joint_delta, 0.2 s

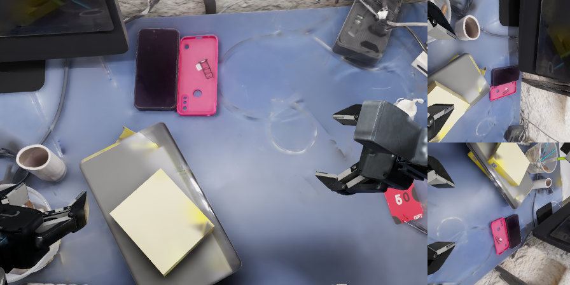R joints 18 -40 3 -145 11 53 60, 330 -177 189, 34 58 -74, 92 -38 12, 81. L joints 26 16 30 -154 74 89 20, 287 211 201, 62 -34 -71, -24 -94 24, 90. Camera 153 4 860, 28 -2 -96, -7 -100 0

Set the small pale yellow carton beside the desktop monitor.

R419462596527512475527499 L498474483530649509672499
